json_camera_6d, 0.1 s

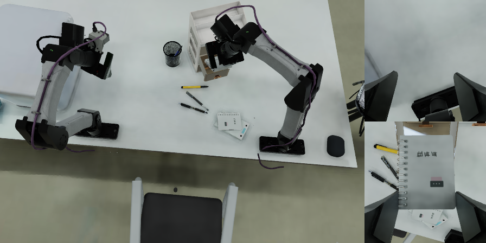R 165 -239 977, -15 -6 99, 96 -27 12, 82. L -331 -213 945, 26 -17 95, 87 47 -16, 86. Camera 1036, 2 -35 -94
{"right": {"position": [0.165, -0.239, 0.977], "rotation": [-0.258, -0.961, -0.096, 0.955, -0.268, 0.125], "gripper": 0.082}, "left": {"position": [-0.331, -0.213, 0.945], "rotation": [0.420, -0.867, -0.269, 0.869, 0.469, -0.156], "gripper": 0.086}}

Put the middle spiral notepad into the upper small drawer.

{"right": {"position": [0.162, -0.240, 1.000], "rotation": [-0.272, -0.960, -0.066, 0.954, -0.278, 0.115], "gripper": 0.041}, "left": {"position": [-0.331, -0.213, 0.945], "rotation": [0.419, -0.867, -0.271, 0.869, 0.469, -0.157], "gripper": 0.087}}
